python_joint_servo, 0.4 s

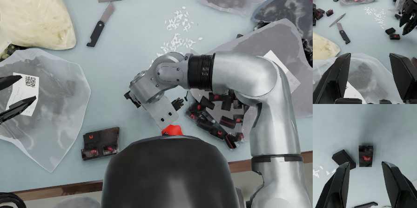R joints -101 -22 88 11 -31 -39 59, 245 36 49, 13 7 -99, -51 86 -1, 38. L joints -37 104 -67 21 -95 -30 -76, 250 272 160, 47 -79 -39, -85 -52 2, 48. Camera 109 18 698, 16 -1 -99, -9 -100 0
right.servo_j([-1.770, -0.392, 1.544, 0.194, -0.543, -0.685, 1.038])
right.gripper.move(0.038)
left.servo_j([-0.648, 1.823, -1.161, 0.360, -1.667, -0.525, -1.322])
left.gripper.move(0.048)

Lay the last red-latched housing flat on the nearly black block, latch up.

right.servo_j([-1.755, -0.368, 1.552, 0.237, -0.576, -0.675, 1.012])
right.gripper.move(0.039)
left.gripper.move(0.049)
